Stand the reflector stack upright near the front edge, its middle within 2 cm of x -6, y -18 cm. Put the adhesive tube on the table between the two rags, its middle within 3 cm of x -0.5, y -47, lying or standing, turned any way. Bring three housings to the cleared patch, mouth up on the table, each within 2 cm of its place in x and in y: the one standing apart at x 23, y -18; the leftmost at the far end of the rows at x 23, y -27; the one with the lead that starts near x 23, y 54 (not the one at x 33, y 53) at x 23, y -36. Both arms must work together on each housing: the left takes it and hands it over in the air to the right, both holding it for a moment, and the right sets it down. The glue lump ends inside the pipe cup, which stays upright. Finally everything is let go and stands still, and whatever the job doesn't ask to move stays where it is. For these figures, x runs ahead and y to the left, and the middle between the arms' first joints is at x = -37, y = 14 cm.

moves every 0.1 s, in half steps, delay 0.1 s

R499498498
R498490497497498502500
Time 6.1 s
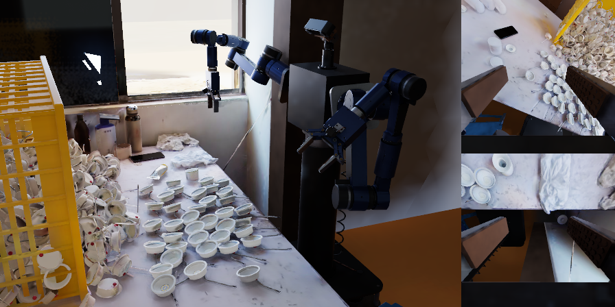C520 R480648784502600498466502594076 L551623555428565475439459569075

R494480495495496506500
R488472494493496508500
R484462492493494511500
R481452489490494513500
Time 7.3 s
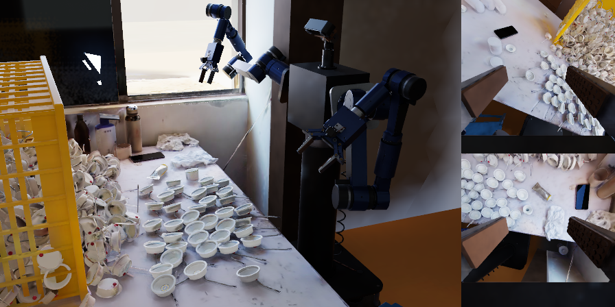C520 R469613781469590469450513586076 L551623555428565475439459568075

R507412502474486528500
R512414503475484530500
R516416505472480532500
R522422506472480532500
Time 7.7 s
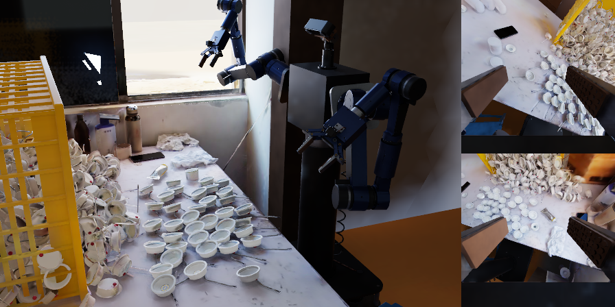C520 R471595782456573448437516576076 L551623555428565475439459568075

R525426506472480532500
R528428506470476533500
R533434507472476532500
R538438506471476535500
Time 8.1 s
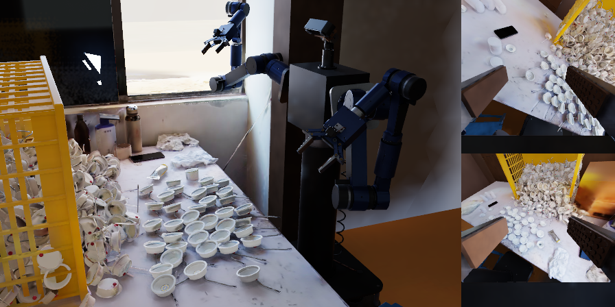C520 R476579784451548428423514562076 L551623555428565475439459568075

R538446506473474536500
R540446502474472538500
R541450501474474538500
R541456501477474538500
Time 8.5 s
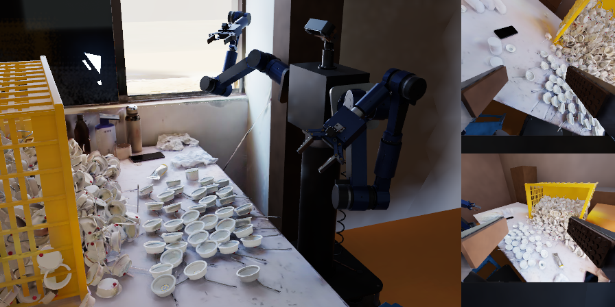C520 R483568785457520412410502544076 L551623555428565475439459568075

R544460498477472538500
R543464497478472537500
R545466496479474539500
R544472494481476538500
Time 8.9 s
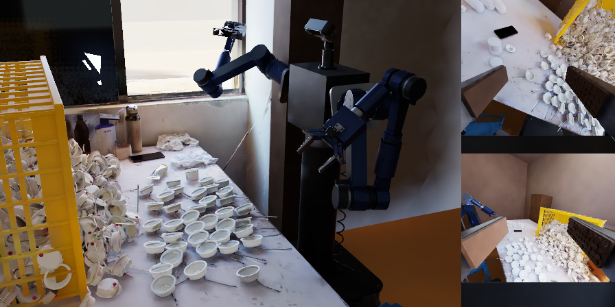C520 R492560785474495404405483527076 L551623555428565475439459568075

R544470494481476540500
R544472494484476538500
R545474493484478538500
R539484492489480534500
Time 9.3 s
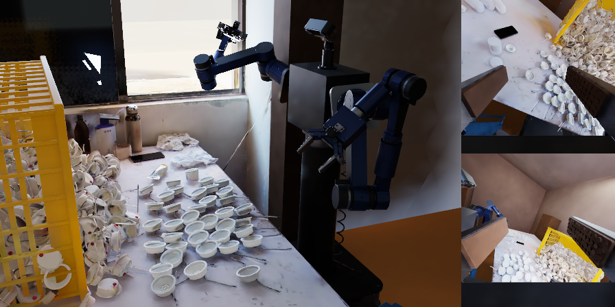C520 R501554783495477403410459514076 L551623555428565475439459568075

R539484495487482533500
R540480496487482533500
R535486493489486529500
R538486496489488529500
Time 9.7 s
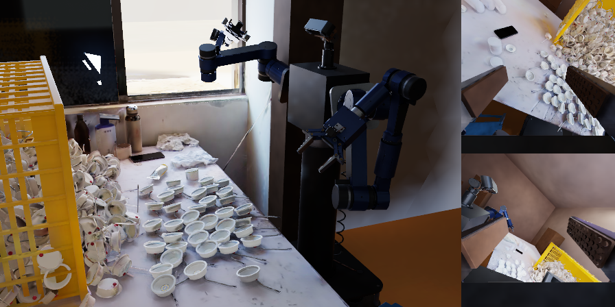C520 R509550782515470406421440507076 L551623555428565475439459568075

R528492496493490523500
R524492499493490521500
R520494497495492516500
R514496499496496511500
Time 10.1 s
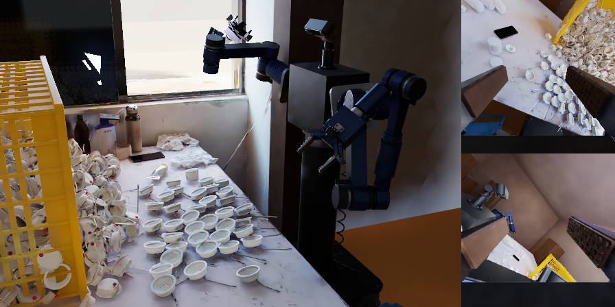C520 R514548781527468409430428505076 L551623555428565475439459568075

R508498501498498507500
hold
hold
hold
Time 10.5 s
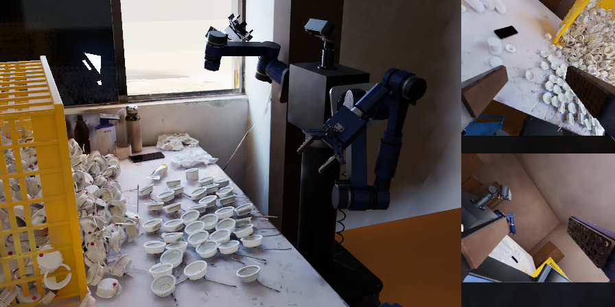C520 R516548781530468410433426505076 L551623555428565475439459568075

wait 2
R501502502
R504504505500496503500
R503506510502488506500
R504510518502482509500
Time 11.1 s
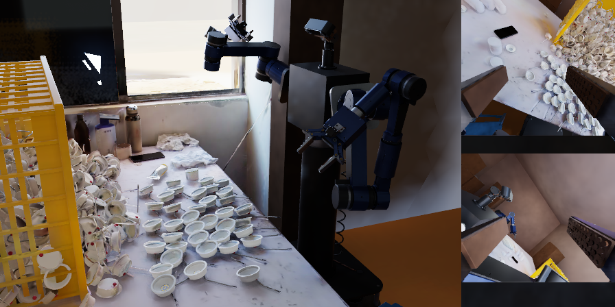C520 R516548782532469411434425503076 L551623555428565475439459569075

R504512525501478512500
R501516530503474513500
R499518538502470516500
R496522546501464517500
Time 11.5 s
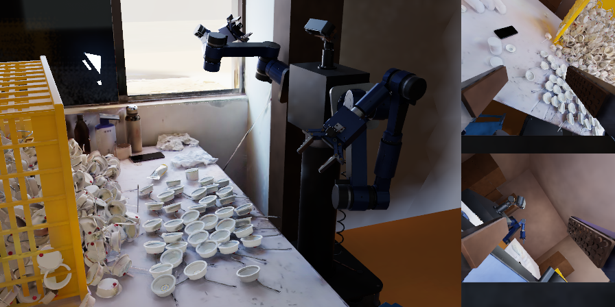C520 R517552788551474418442419490076 L551623555428565475439459569075

R491522553499460518500
R481526558498456520500
R472528562495452519500
R464530564492450519500
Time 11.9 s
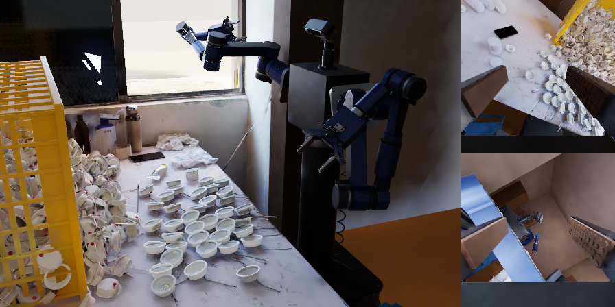C520 R514557799577483439461411476076 L551623555428565475439459569075

R449532565488446517500
R436536565485444517500
R425540561482444516500
R412540553479440512500
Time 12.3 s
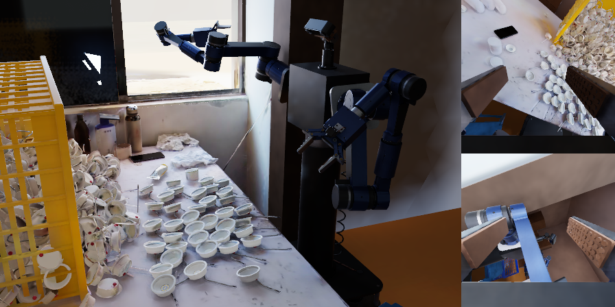C520 R502565813597491477485405474076 L551623555428565475439459569075

R403544545476440508500
R396550533475440507500
R389550518472440504500
R388552503470442498500
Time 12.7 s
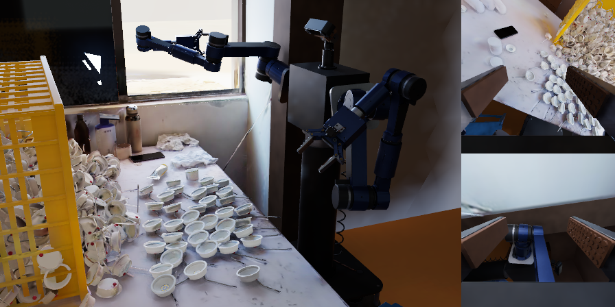C520 R481575822597498523501401490076 L551623555428565475439459569075

R387556489469440493500
R394560474470442491500
R398564457469444486500
R409564449471448482500
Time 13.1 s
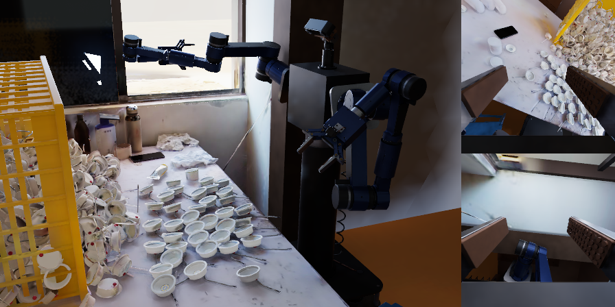C520 R457588818578504563495401513076 L551623555428565475439459569075

R419566439471448479500
R436564434473452478500
R448564429476456476500
R461564427478458474500
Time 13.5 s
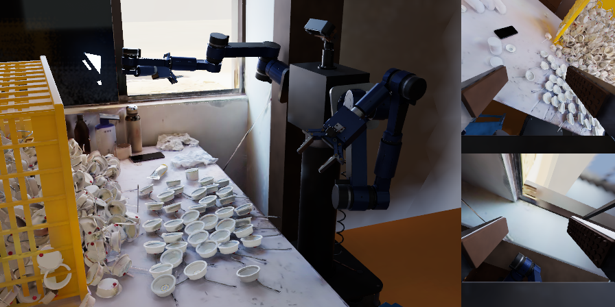C520 R441602804550510586472408528076 L551623555428565475439459569075

R472558431480462475500
R484554431483464475500
R494548437487468477500
R497544447487470477500
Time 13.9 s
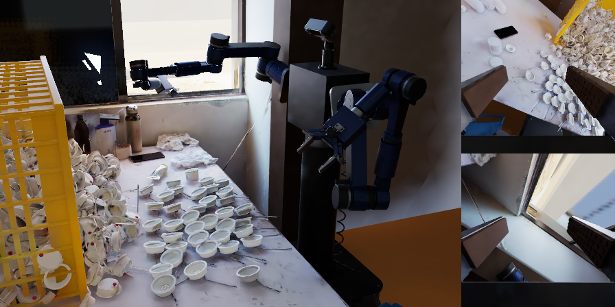C520 R435614789526516595447420528076 L551623555428565475439459569075

R504538454490476480500
R505530464492482483500
R507526469495486486500
R507518479497488490500
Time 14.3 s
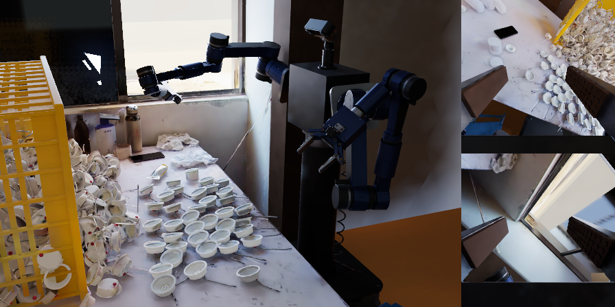C520 R436621780513520597432430524076 L551623555428565475439459569075

R503510490498494494500
R499506498
hold
hold
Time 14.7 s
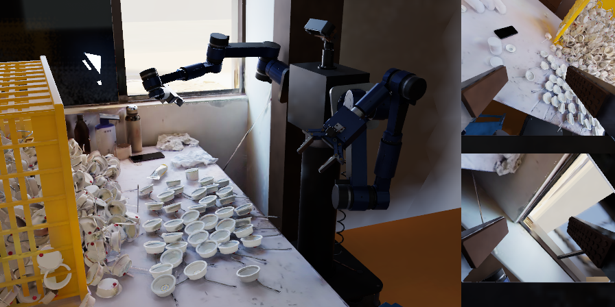C520 R437623777510521597429433522076 L551623555428565475439459569075

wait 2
R494506502498498497500
R479524509492492493500
R459550516485486487500
R445576520475482481500
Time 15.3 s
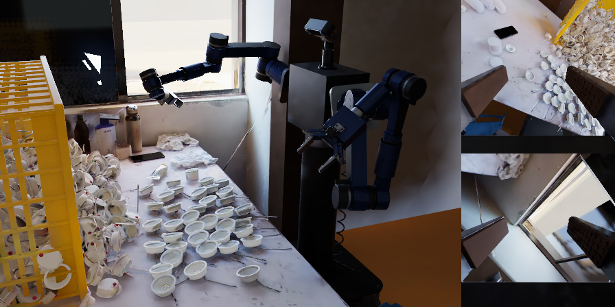C520 R433627778506525597425438521076 L551623555428565475439459569075

R436598519468478479500
R439616512462476477500
R444632500454476477500
R459638486449476476500
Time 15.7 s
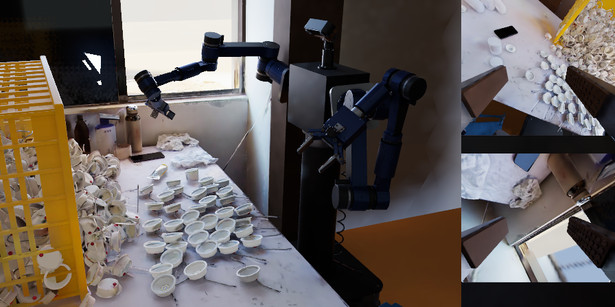C520 R419651780495550586412457520076 L551623555428565475439459569075

R469638471443478479500
R486626455442484481500
R499610443442486484500
R510590434443490489500
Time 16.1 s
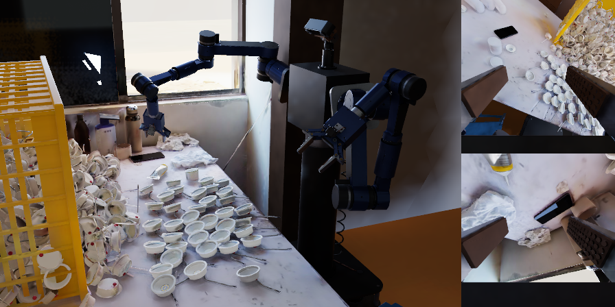C520 R414680771494583555404480518076 L551623555428565475439459569075

R512568427445496492500
R515546428448500492500
R513526439457502493500
R511512449465504497500
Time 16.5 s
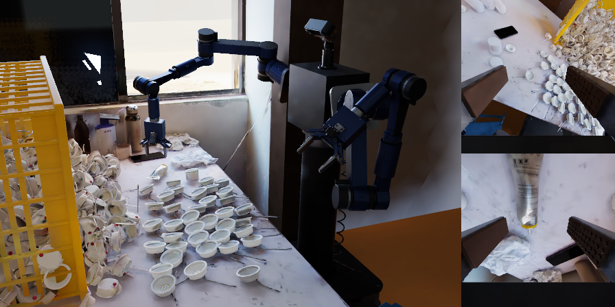C520 R417694754498599517402495520076 L551623555428565475439459569075

R506504462474504500500
R504502482486502498500
R501502494
hold
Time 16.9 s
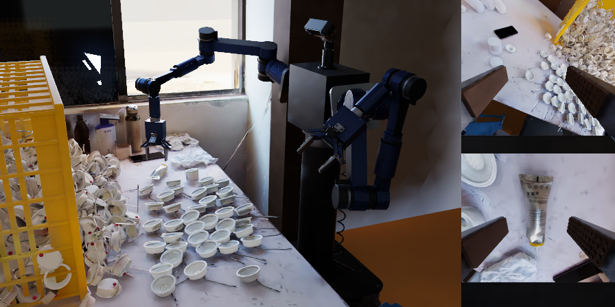C520 R418695748500600500402500522076 L551623555428565475439459569075

hold
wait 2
R502510506500500500495
R503520510500500500495
R504524512500500500489
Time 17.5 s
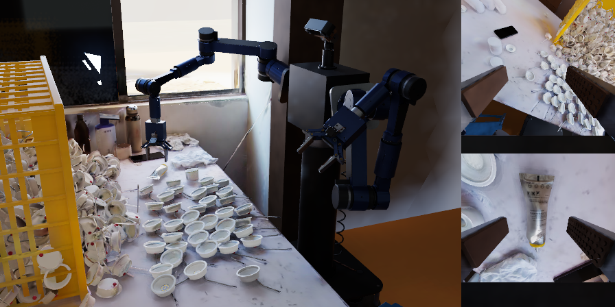C520 R419697748500600500402500522073 L551623555428565475439459569075

R506526511500498500489
R504526512502498499492
R504522512
R504524505
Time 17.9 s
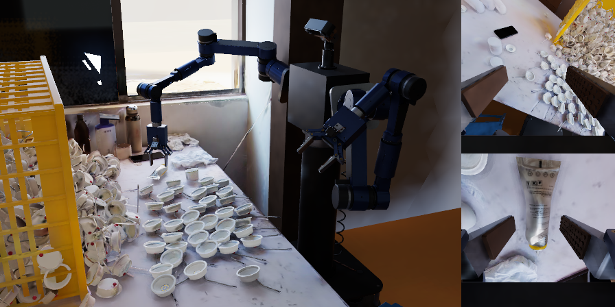C520 R419702750501600500402500521061 L551623555428565475439459569075

R501526504
R501528504
R500528503
R501528502
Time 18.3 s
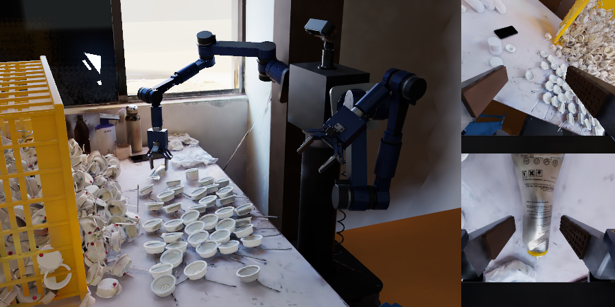C520 R420707751500600500402500521061 L551623555428565475439459569075

R501524502
R501512502500500500495
R501502502500498500495
R501500502500500500489
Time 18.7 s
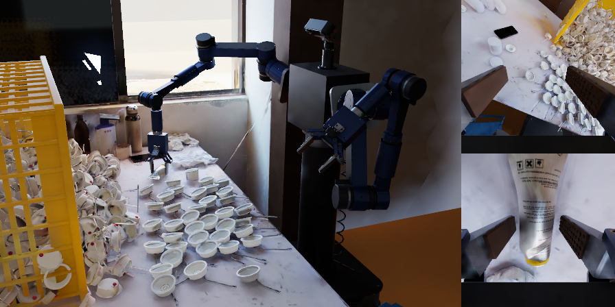C520 R420711752500600500402500521058 L551623555428565475439459569075

R500500500500500500489
R500500500500500500489
R500500500500500500489
R500500500500500500489
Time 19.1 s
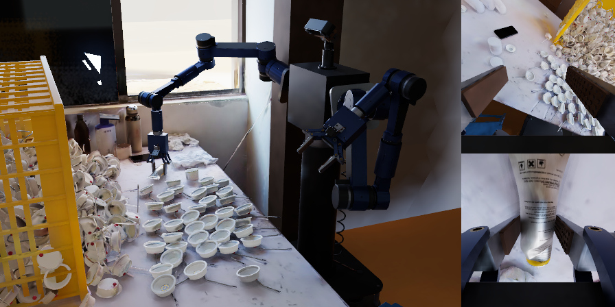C520 R420711752501600500402500521042 L551623555428565475439459569075

R500500500500500500489
R500500500500500500489
R500500500500500500489
R500500500500500500495
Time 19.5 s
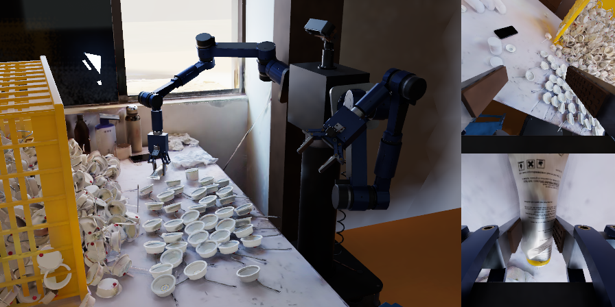C520 R420711752501600500402500521035 L551623555428565475439459569075

R500500500500500500495
R500488500500500500495
R500476500500500500505
R499472498
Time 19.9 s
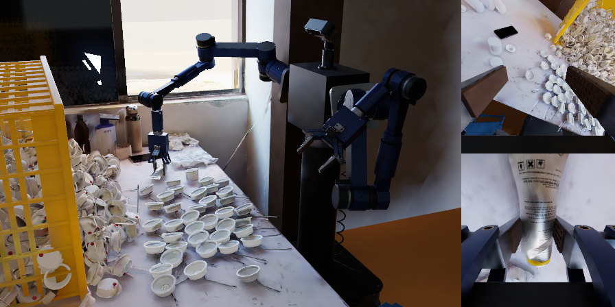C520 R420710752501600501402501520035 L551623555428565475439459569075

R497472500
R499472498
R499478498
R500478500
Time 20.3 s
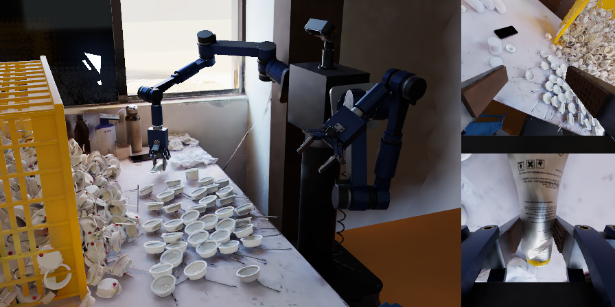C520 R420705752501600501402500520035 L551623555428565475439459569075

R500474500
R497472500
R497472500
R500472500
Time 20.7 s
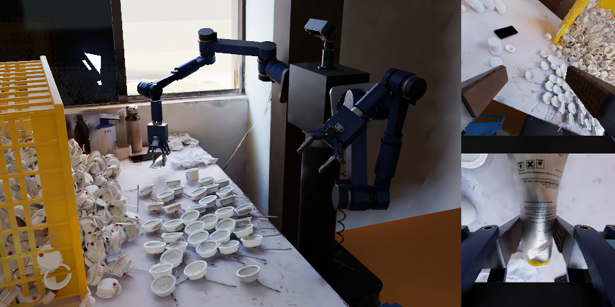C520 R420699752501600501402501520035 L551623555428565475439459569075

R500478500
R499478498
R499474498
R499472498
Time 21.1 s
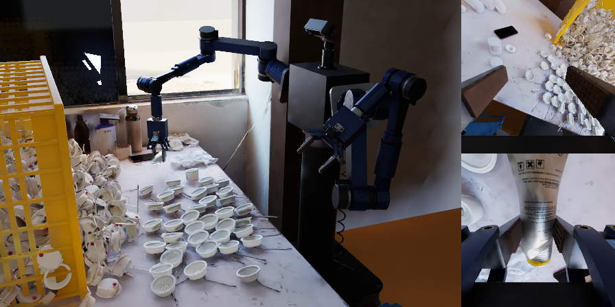C520 R420694752501600501402500520035 L551623555428565475439459569075

R500472500
R500472500
R497478500
R499490498
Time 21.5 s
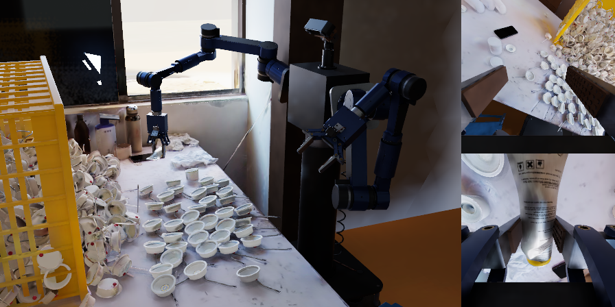C520 R420689752501600501402500520035 L551623555428565475439459569075

hold
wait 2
R499500508500504500500
R501504530500514500500
R503510559499528498500
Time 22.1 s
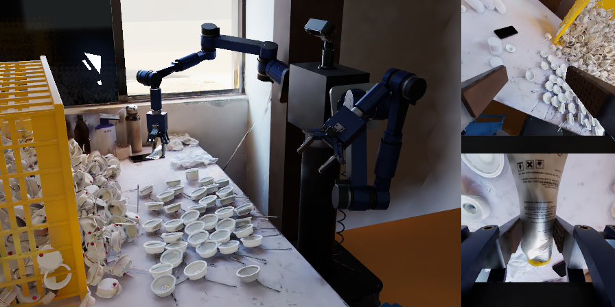C520 R420687753500600501403500523034 L551623555428565475439459569075

R506512586499540498500
R512512607499550498500
R521512621499556498500
R528510633502562499500
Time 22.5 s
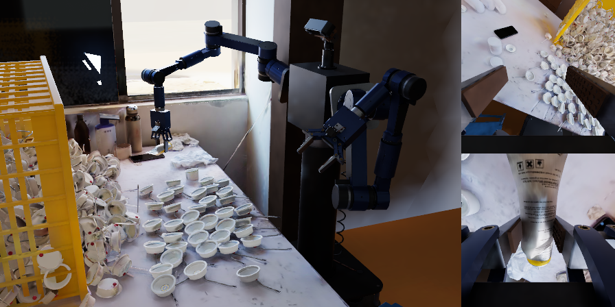C520 R422690772501600499416502554034 L551623555428565475439459569075

R538506633502564499500
R544502628502564499500
R551500620502562499500
R551496608503558500500
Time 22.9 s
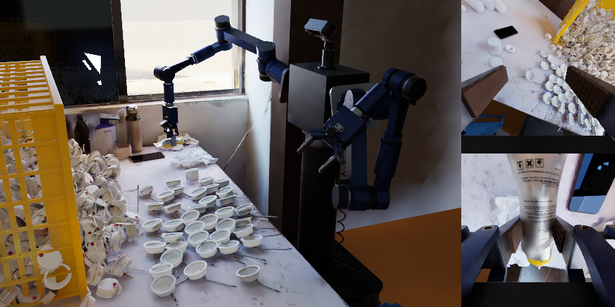C520 R431691799501600499451502587034 L551623555428565475439459569075

R550492593503552500500
R544492572501542502500
R533492555501532502500
R521496530503518500500
